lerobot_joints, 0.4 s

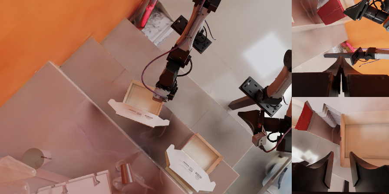R joints 16 80 41 -3 -9 1, 338 -103 217, 66 36 -66, 38 -92 -12, 35. L joints 38 64 48 -77 70 39, 188 182 328, 55 -76 -35, -30 -57 77, 0. Camera 522 -57 1543, -9 -8 -99, -69 73 0
{"right_j1.pos": 16.0, "right_j2.pos": 80.5, "right_j3.pos": 41.4, "right_j4.pos": -3.0, "right_j5.pos": -9.3, "right_j6.pos": 1.1, "right_grip.pos": 40, "left_j1.pos": 37.6, "left_j2.pos": 64.2, "left_j3.pos": 48.4, "left_j4.pos": -77.5, "left_j5.pos": 69.7, "left_j6.pos": 38.7, "left_grip.pos": 0}

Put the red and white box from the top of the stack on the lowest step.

{"right_j1.pos": 16.0, "right_j2.pos": 80.5, "right_j3.pos": 41.3, "right_j4.pos": -2.8, "right_j5.pos": -9.3, "right_j6.pos": 1.1, "right_grip.pos": 0, "left_j1.pos": 37.6, "left_j2.pos": 64.2, "left_j3.pos": 48.4, "left_j4.pos": -77.5, "left_j5.pos": 69.7, "left_j6.pos": 38.7, "left_grip.pos": 0}
